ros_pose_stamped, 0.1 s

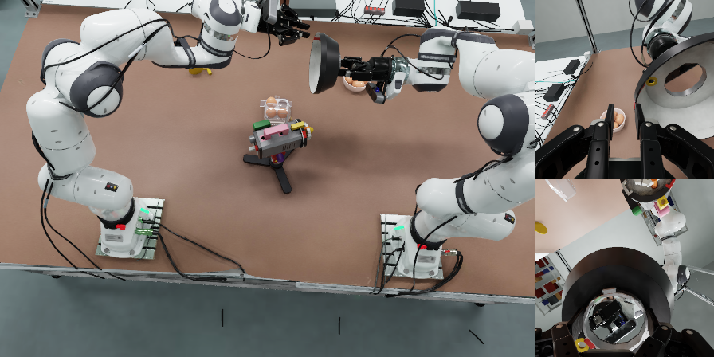R 439 -169 371, -7 100 7, -86 -9 51, 78. L 538 -68 414, 10 -93 -35, -99 -5 -16, 27. Camera -302 10 1276, 36 1 -93, 6 -100 1
right_pose: {position: {x: 0.4391, y: -0.1687, z: 0.3708}, orientation: {x: -0.358, y: 0.581, z: 0.648, w: 0.339}}
right_gripper: {position: 0.0780}
left_pose: {position: {x: 0.5381, y: -0.0675, z: 0.4140}, orientation: {x: 0.564, y: -0.599, z: 0.453, w: 0.344}}
left_gripper: {position: 0.0271}

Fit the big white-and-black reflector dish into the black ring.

right_pose: {position: {x: 0.4522, y: -0.1655, z: 0.3758}, orientation: {x: -0.345, y: 0.570, z: 0.660, w: 0.346}}
right_gripper: {position: 0.0376}
left_pose: {position: {x: 0.5366, y: -0.0654, z: 0.4143}, orientation: {x: 0.564, y: -0.600, z: 0.452, w: 0.342}}
